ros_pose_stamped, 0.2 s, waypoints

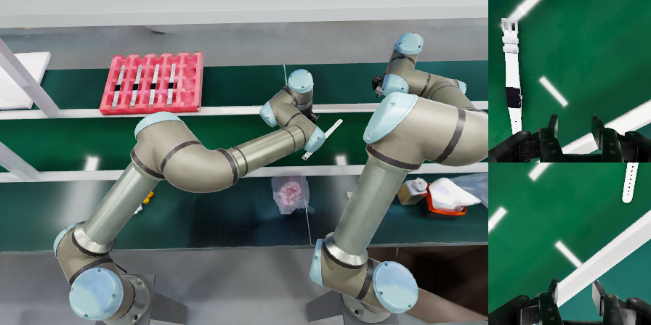R 719 -580 123, 17 -17 -97, 70 72 0, 45. L 661 -251 74, 27 -21 -94, 62 79 0, 45. Camera -99 -4 1026, 51 0 -86, -2 -100 -1
right_pose: {position: {x: 0.7189, y: -0.5797, z: 0.1227}, orientation: {x: 0.372, y: 0.920, z: -0.048, w: 0.113}}
right_gripper: {position: 0.0451}
left_pose: {position: {x: 0.6612, y: -0.2509, z: 0.0745}, orientation: {x: 0.323, y: 0.931, z: -0.055, w: 0.164}}
left_gripper: {position: 0.0454}

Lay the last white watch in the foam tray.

right_gripper: {position: 0.0446}
left_pose: {position: {x: 0.6006, y: -0.3104, z: 0.0692}, orientation: {x: 0.366, y: 0.915, z: -0.062, w: 0.160}}
left_gripper: {position: 0.0453}
